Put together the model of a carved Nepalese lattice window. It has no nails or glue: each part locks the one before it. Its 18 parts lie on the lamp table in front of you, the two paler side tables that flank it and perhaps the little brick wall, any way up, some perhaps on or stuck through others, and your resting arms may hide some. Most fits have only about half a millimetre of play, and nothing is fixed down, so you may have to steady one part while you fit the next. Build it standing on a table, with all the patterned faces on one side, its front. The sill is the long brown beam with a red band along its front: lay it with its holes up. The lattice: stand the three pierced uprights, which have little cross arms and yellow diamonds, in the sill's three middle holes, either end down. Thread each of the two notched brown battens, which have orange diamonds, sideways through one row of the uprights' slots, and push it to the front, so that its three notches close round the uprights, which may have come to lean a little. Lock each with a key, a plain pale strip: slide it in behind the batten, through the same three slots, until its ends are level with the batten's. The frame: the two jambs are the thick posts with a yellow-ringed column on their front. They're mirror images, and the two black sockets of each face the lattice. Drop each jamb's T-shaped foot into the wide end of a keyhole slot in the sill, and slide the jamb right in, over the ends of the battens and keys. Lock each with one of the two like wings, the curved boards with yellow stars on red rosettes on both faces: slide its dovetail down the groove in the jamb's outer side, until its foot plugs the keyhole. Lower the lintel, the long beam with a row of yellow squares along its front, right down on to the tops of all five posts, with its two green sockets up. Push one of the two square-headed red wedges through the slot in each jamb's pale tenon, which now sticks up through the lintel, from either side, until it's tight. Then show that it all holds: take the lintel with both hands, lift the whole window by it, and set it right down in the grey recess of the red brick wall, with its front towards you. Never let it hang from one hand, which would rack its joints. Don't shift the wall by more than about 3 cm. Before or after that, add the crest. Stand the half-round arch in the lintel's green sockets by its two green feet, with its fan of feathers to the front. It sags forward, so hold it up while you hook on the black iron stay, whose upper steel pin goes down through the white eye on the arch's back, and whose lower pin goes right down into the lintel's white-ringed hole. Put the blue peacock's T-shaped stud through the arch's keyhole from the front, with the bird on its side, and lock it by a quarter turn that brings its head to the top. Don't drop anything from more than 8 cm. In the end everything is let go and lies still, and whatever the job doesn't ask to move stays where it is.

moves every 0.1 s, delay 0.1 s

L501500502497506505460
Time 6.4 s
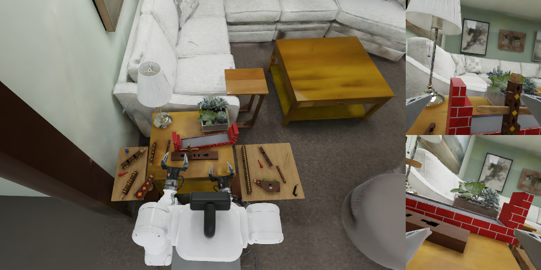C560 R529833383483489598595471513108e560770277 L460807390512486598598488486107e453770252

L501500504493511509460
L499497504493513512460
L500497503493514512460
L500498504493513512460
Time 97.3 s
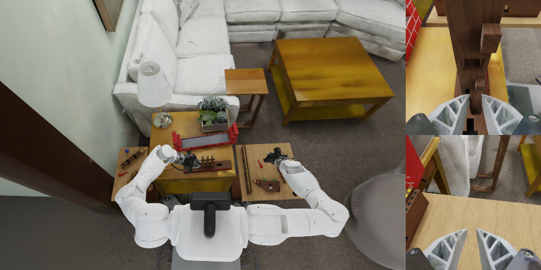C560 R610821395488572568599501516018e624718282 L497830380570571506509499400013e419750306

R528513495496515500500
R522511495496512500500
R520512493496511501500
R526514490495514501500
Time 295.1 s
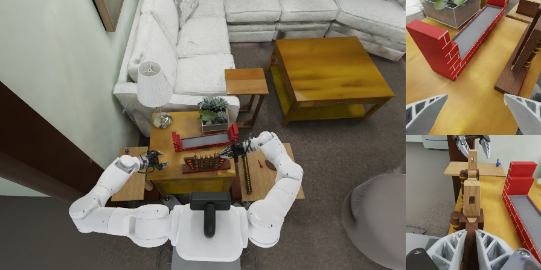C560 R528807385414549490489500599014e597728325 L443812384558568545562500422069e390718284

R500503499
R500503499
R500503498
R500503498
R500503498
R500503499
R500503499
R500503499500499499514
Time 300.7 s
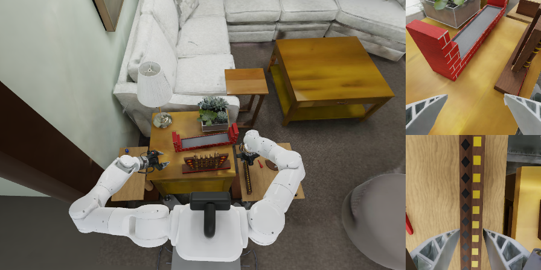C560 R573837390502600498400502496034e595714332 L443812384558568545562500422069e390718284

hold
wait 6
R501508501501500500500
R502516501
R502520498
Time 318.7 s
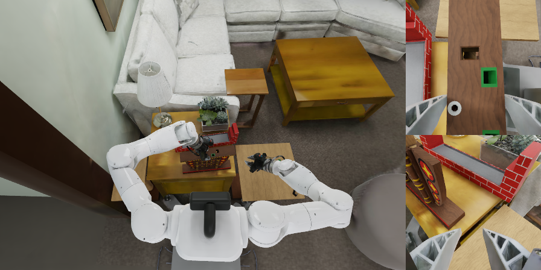C560 R570812380445567549566500575033e626707288 L510790381541591504510500401063e419701333

L502495502
L502496502
L503496502
L503495503
L502495503
L502496502
L502496503
L503495503
L503495503
L502496503
L502496503
L502495503
L502495503
L502496503
L502495503
L502495503
L502495503
L502495503
L502495503
L503496502
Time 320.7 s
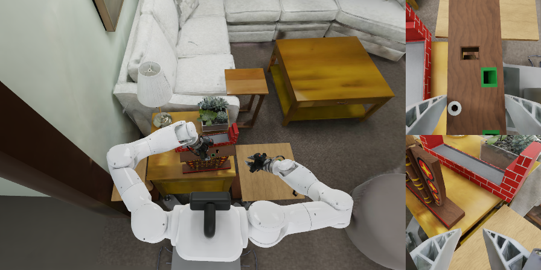C560 R570812380445567549566500575033e626707288 L510790381541591504510500401063e419701333

L502497502
L502497502
L502497502
L501499501500500501490
L499501501500500502490
L499503501500499504490
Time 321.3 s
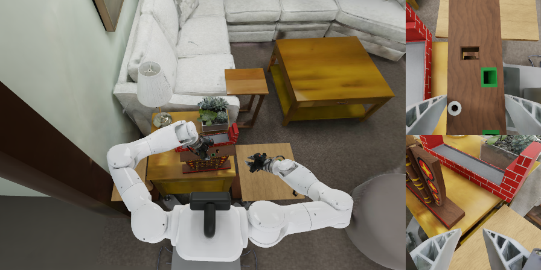C560 R570812380445567549566500575033e626707288 L510790382540591504510500401063e420701333

L499504501499499506490
L500504501499500506490
L500504502500500505490
L499505502500500503490e509489505
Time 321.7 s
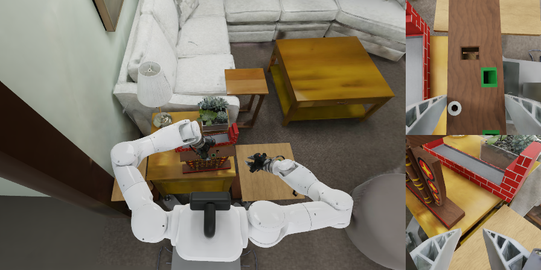C560 R570812380445567549566500575033e626707288 L511791382534594503511499401063e424700335

L498506502e506490503
L496507502
L497507501
L497507501
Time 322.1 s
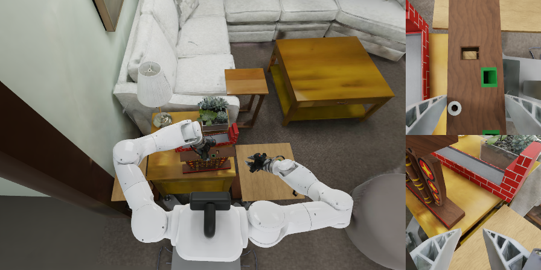C560 R570812380445567549566500575033e626707288 L510793382533594503510499401063e426698336

L497508501
L497509502e503496502
L498509501e504495502
L497508502
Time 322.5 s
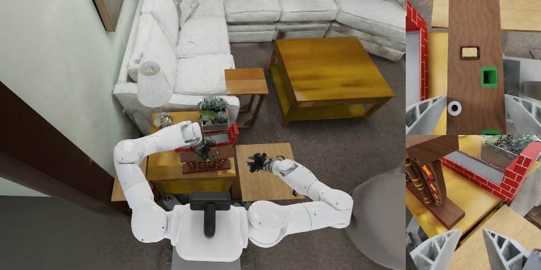C560 R570812380445567549566500575033e626707288 L510796382533594502511499401063e426698337

L498508502
L498509501
L498509500
L498509501
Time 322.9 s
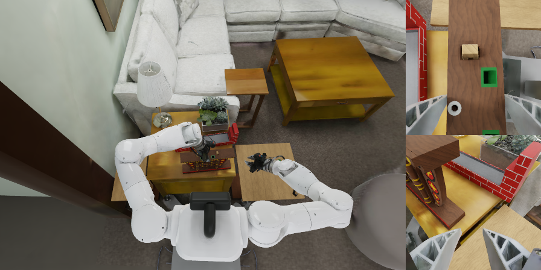C560 R570812380445567549566500575033e626707288 L510798382533594503510499401063e427698337

L498509501
L498507501
L498504501e502496501
L498504500e502496501
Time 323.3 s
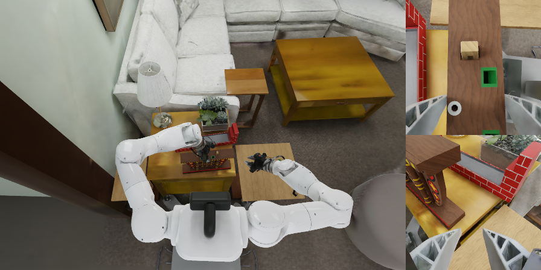C560 R570812380445567549566500575033e626707288 L510799382533594503511499401063e427699337

L500500500500500500490
hold
hold
hold
R512510500497506498492 L500500500500500500514
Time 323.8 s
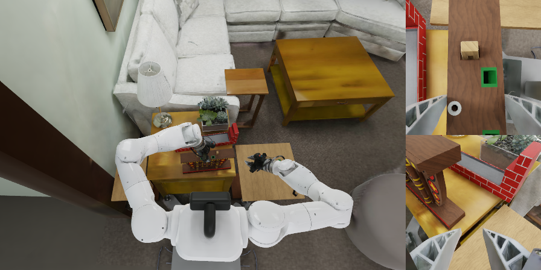C560 R570812380445567549566500575033e626707288 L510799382533594503511499401063e428698337

R524519501494512496492 L500500500500500500510
R518515499496508497500 L500501500500500500507
R518515499496508497500 L499501500
R525521500494512496500 L499501500
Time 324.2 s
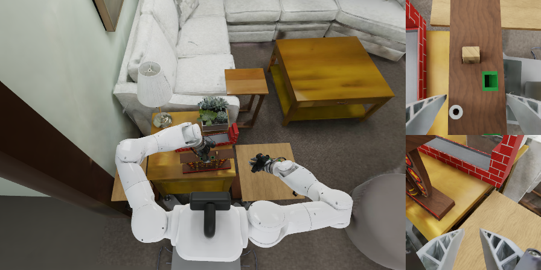C560 R577817381454572551575501566026e626707289 L511799382533594503511499401072e428697337

R518516499496508497500 L498501500
R517516499496508498500 L495493500
R525521500494512497500 L492484499
R519516499495508497500 L493487501e497486497
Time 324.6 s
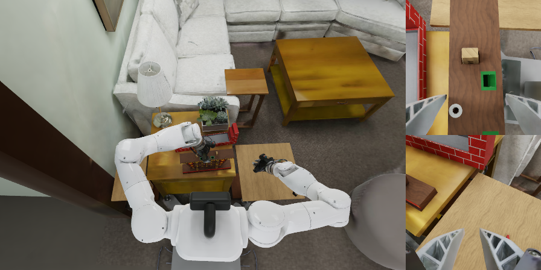C560 R586825381465578552584502554026e625708290 L510797382534594502510499401072e427696337

R515514499496507497500 L487484500500499501460e493483495
R520517501495510497500 L476479499500499503460
R518517500495509497500 L477479500500499502467
R517515500496508497500 L472488500500498503486
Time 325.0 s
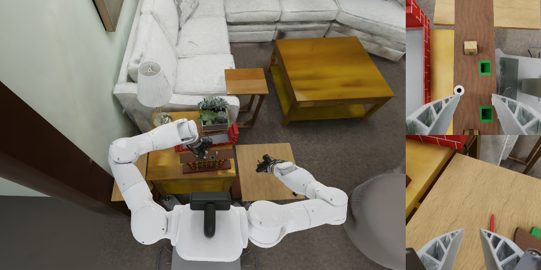C560 R594831381475583550590502543026e624710292 L505789382533594502511498401035e423690334

R517515500496508497500 L464497497499498505495
R520517500495509497500 L460499496499497506500
R511511501497506498500 L475500498499498504500
R503503502 L475500498499498503500
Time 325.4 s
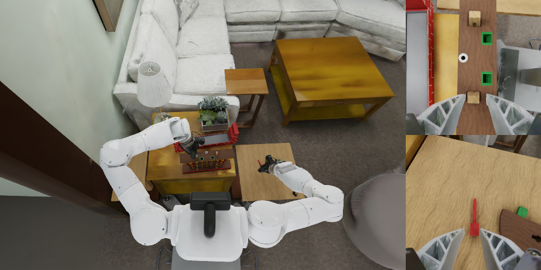C560 R602837380484587547595500531026e623712294 L493787381527596502514498401026e418686330

L466500497499497504500
L459500496499497505500
L474500497499498503500
L475502498499498503500
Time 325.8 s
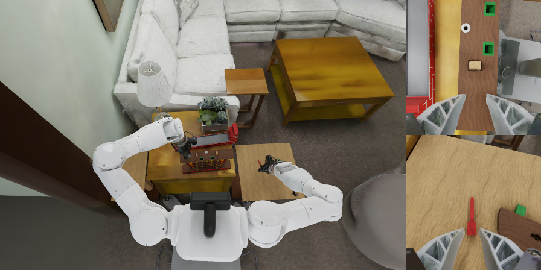C560 R602838380485587547595500531026e623713295 L481786380523597502517498401026e413684326

L467504496499498504500
L460504496499497505500
L475503497499498503500
L476504497499498503500
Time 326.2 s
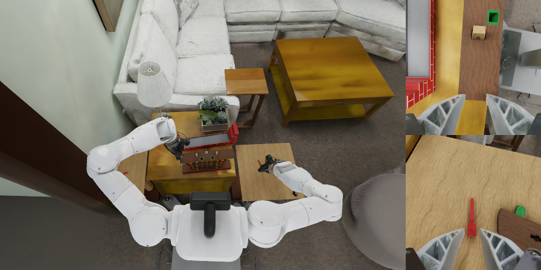C560 R602838381485587547595500531026e623713295 L469787379518598501519498402026e410683322

L467506496499497504500e494495491
L460507495498496505500
L474504497499498504500
L474505498499498503500
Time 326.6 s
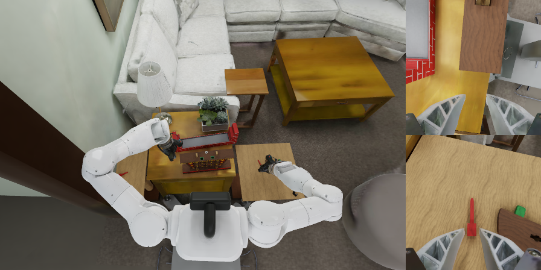C560 R602838381485587547595500531026e623713295 L458789378514599500522497402026e407682319

L467508497499498504500
L460510496499496505500
L475507497499497503500
L475508497499498503500
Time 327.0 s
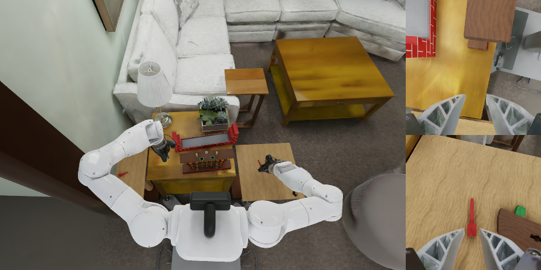C560 R602838381485587547595500531026e623713295 L447791377509600500525497403026e405682316

L468510496499498504500
L461512495498496505500
L475508497499497503500
L475509497499498503500
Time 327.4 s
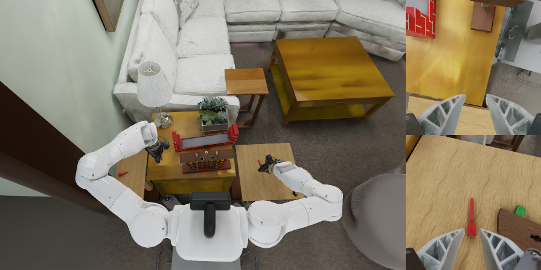C560 R602838381485587547595500531026e623713295 L436795376504600498527497404026e403683314

L468512496499498504500
L461515494498497505500
L475511495498497503500
L476512495498497503500e495510497
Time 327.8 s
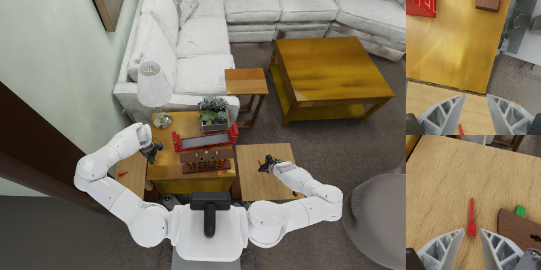C560 R602838381485587547595500531026e623713295 L425798375500600498529498404026e402684313

L469515495499498504500e494512496
L464518494499497504500
L477512495499498503500
L476513495498497503500
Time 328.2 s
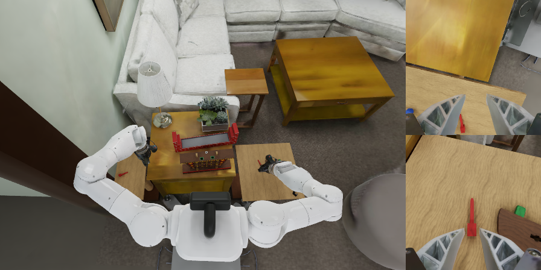C560 R602838381485587547595500531026e623713295 L415803374496600497532498405026e400687312

L470517495498497504500
L463520493498497505500
L476514494499498503500
L476514495499498503500
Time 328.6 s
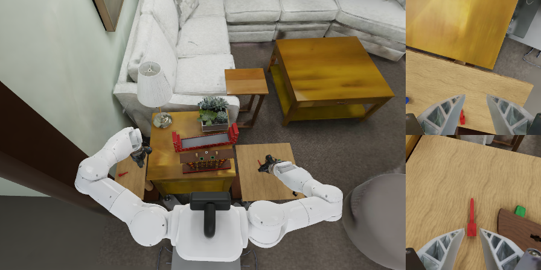C560 R602838381485587547595500531026e623713295 L404809373492600495535498406026e400690313

L470518495499498504500
L464521493498497505500
L476515494498498504500
L477515495498498503500
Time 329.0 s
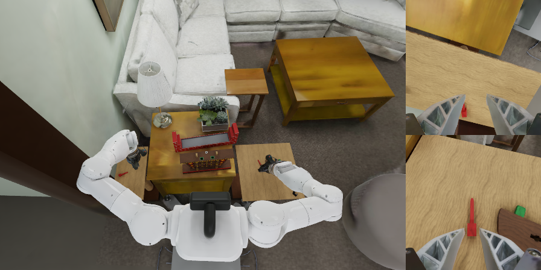C560 R602838381485587547595500531026e623713295 L394814372488599494537499407026e401693314

L472519495498498504500
L465522493499498505500e501519504
L478515494499499503500e500514501
L479516494499498503500
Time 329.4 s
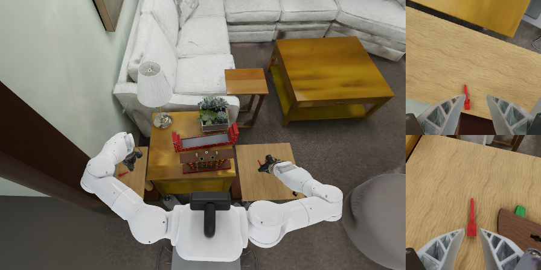C560 R602838381485587547595500531026e623713295 L385821372484598493539499408026e402698316

L473520496499498503500
L469522493498497504500
L477516494498498504500
L483513495499499503500
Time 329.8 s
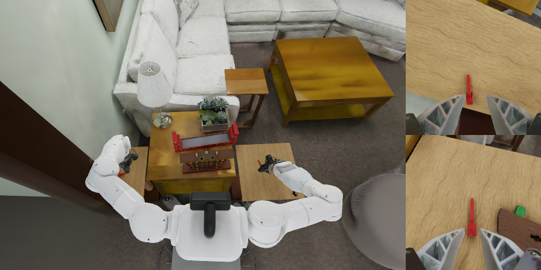C560 R602838381485587547595500531026e623713295 L375827371481598491541500409026e404703319

L484513497
L483512496499499502500
L486510496499498502500
L489509496
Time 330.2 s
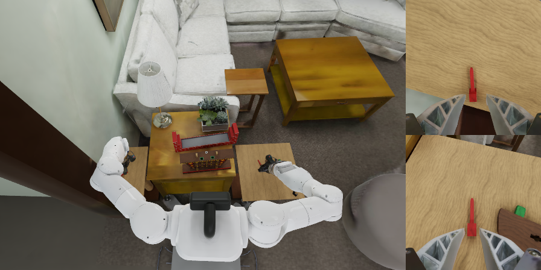C560 R602838381485587547595500531026e623713295 L370832370479597491542500409026e405708320

L491507496499499502500
L492506496
L494505497
L493504498
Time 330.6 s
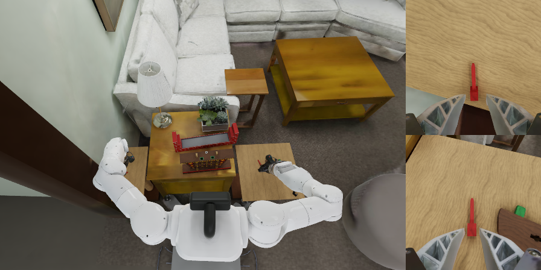C560 R602838381485587547595500531026e623713295 L367834370478597490543501410026e407711321

L493504498
L493504497499499502500
L495504497
L498502498
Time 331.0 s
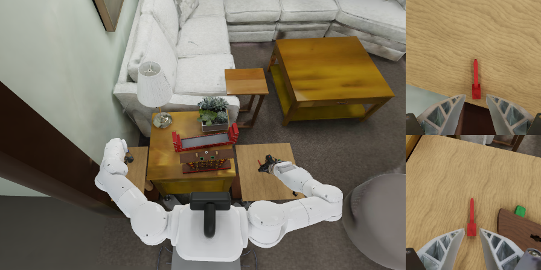C560 R602838381485587547595500531026e623713295 L365835370477597490543501410026e408713322

L498501497
L498501497
L498500498
L498500498
L498500498
L498500498
L498500498
L498500498
L498501498
L498501498
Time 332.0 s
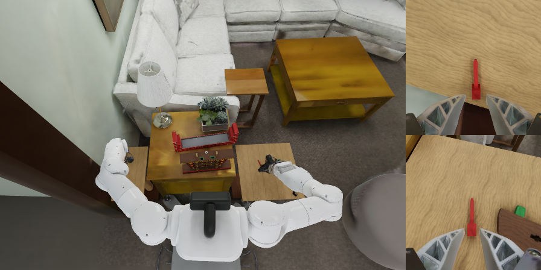C560 R602838381485587547595500531026e623713295 L365836370476597489544501410026e408714322

L499500499
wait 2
R498508504
R497515508500499501500
R494517508
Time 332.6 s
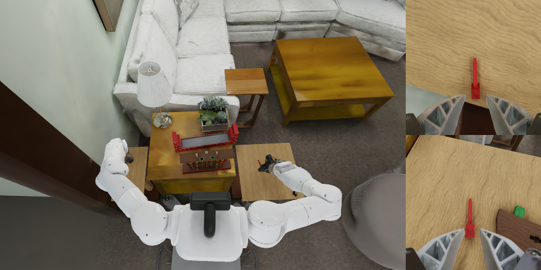C560 R602839382485587547595500530026e622714296 L365836369476596489544501410026e408714322

R495516506
R495515505
R495515505
R496510502499500500475
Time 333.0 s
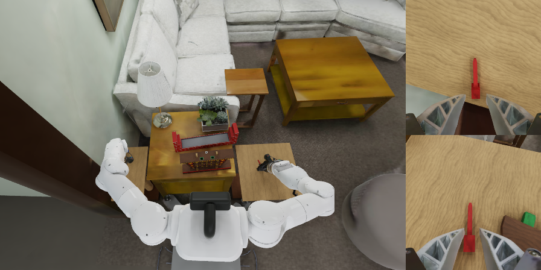C560 R601845385484587547595500531026e620718300 L365836369476596489544501410026e408714322

R497504499499500500475
R499501499500499500489
R499501499500499500489
R500501499500500500489
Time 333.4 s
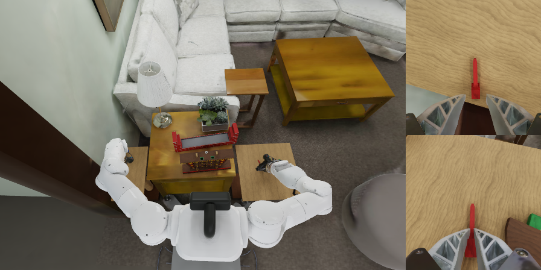C560 R600846385484587547595501531012e619719301 L365836369476596489544501410026e408714322

R500497499
R500493499
R501480500
R502470502
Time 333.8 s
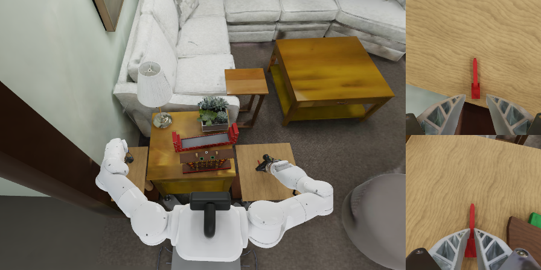C560 R600844384484587546595501531012e619718301 L365836369476596489544501410026e408714322

R503477505
R503490504
R502499501
hold
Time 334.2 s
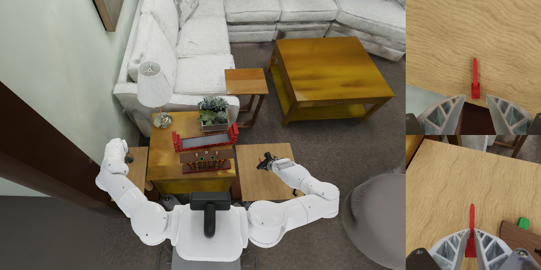C560 R600838385484587547595501531012e622714298 L365836369476596489544501410026e408714322

hold
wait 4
R485484507503495502490
R472468514505491504490
R467458519507489505490
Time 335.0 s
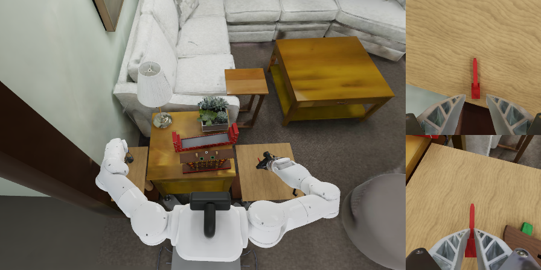C560 R596834386480586548593502536012e622713298 L365836369476596489544501410026e408714322

R470457520507489505490
R469457518507489504490
R469457517508489504490
R468456515508488504490
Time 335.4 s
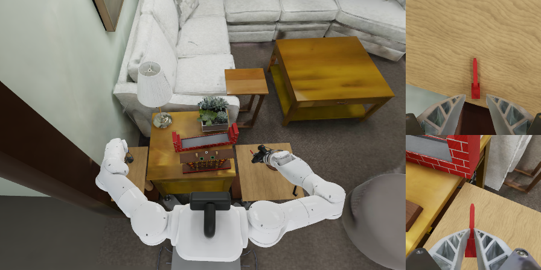C560 R582818393466579551586504551012e623709296 L365836369476596489544501410026e408714322

R469457514507488503490
R467456513507487502490
R466457511508486502490
R466458509508484502490
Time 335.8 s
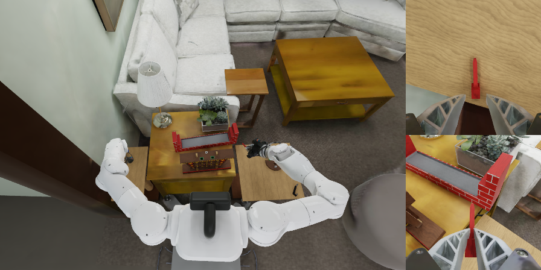C560 R568802398453573550574501567012e624706296 L365836369476596489544501410026e408714322

R466460507507484501490
R466463506506483500490
R466466502506482499490
R470472501505483498490e495502511
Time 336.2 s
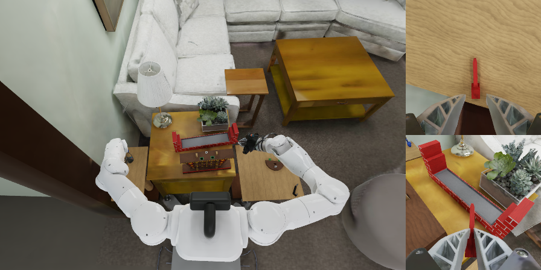C560 R555787399441569543556495583012e623705299 L365836369476596489544501410026e408714322

R471477498504483497490e494502513
R475490492502483496490
R477494491501482495490
R482497492500483494490
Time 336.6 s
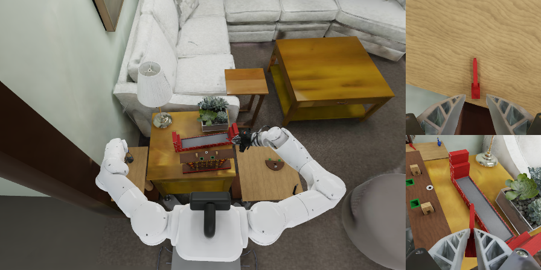C560 R545780397436570530532489594012e620705304 L365836369476596489544501410026e408714322

R484502491499483493490
R489509489498484492490
R492513488496484492490
R497518487495486492490
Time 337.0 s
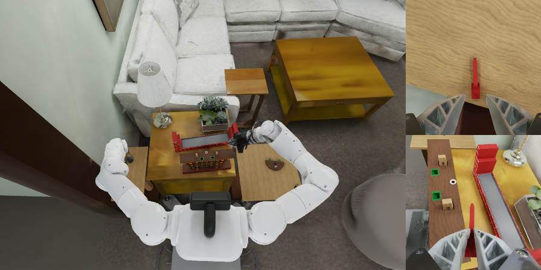C560 R540783392438578512508490599012e616704312 L365836369476596489544501410026e408714322

R500519489495489492490
R501515491496492494490
R497512495497495496490
R495512496498496497490
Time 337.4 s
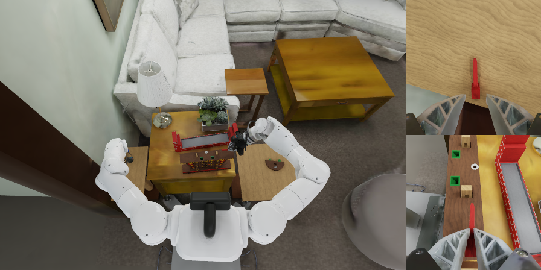C560 R540789388445584499493497600012e611704319 L365836369476596489544501410026e408714322

R495511495498497498490
R496509496499498499490
R497508497499498499490
R498507497
